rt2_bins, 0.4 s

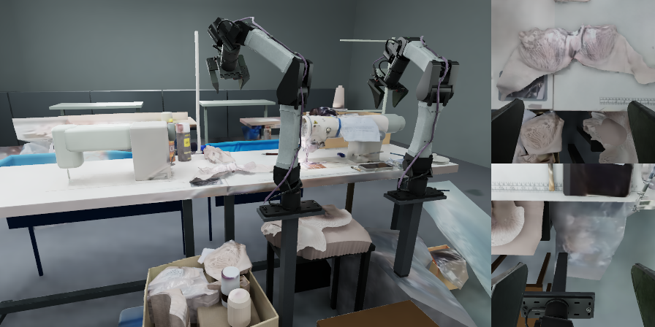R 274 -293 317, 49 0 -87, 3 -100 1, 86. L 310 388 392, 83 -7 -55, 1 -99 13, 86. Camera -827 626 438, 92 -25 -29, -26 -97 0

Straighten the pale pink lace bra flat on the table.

1 128 128 128 128 128 128 1 128 128 128 128 128 128 0
